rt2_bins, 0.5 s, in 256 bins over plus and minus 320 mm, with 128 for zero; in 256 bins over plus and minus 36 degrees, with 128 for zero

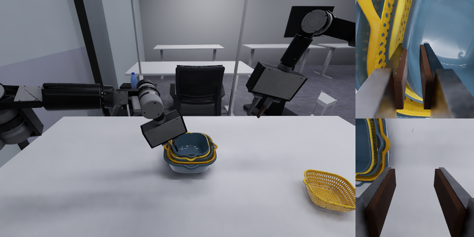R 661 -265 256, 15 25 -96, 2 -97 -25, 30. L 654 22 98, 23 -25 -94, 28 -91 31, 9. Base. Camera 129 -1 537, 87 1 -49, 1 -100 -1

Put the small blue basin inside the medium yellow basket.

0 128 128 128 128 128 128 152 128 128 132 128 128 128 208 128 128 128
